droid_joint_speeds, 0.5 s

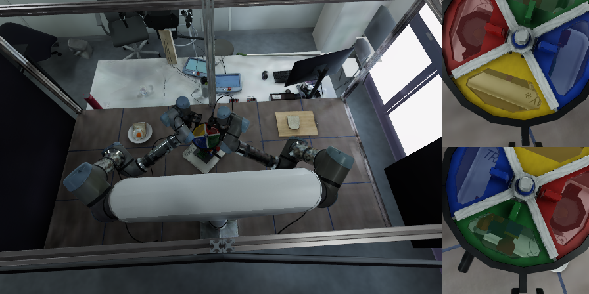R joints 43 -34 97 -116 118 -16, 514 -65 293, 1 1 -100, 95 -31 1, 21. L joints -53 -142 -93 -69 -124 63, 595 164 296, 2 0 -100, -93 36 -1, 21. Camera -192 -6 1651, 42 -3 -91, -7 -100 0

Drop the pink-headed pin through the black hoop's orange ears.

[-0.03, -0.08, 0.08, 0.01, -0.01, -0.16, 0.30, 0.00, 0.05, -0.13, 0.01, -0.04, -0.01, 0.60]
